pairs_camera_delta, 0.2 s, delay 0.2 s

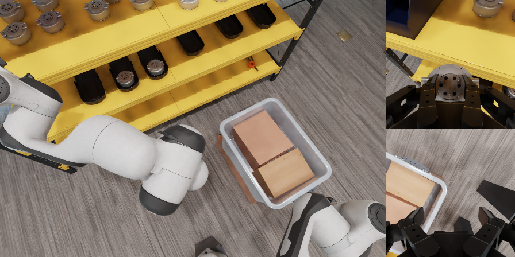R 438 325 825, 0 36 93, -56 77 -30, 85. L -597 -136 763, -49 -15 86, 69 -66 28, 34. Camera 1167, 0 -37 -93

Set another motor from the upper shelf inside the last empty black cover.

R: position x=+0 y=+0 z=+0 rotation rx=+0.0 ry=+0.0 rz=+0.0 | L: position x=+9 y=+21 z=+43 rotation rx=-0.1 ry=-1.0 rz=-4.0 grip=-34
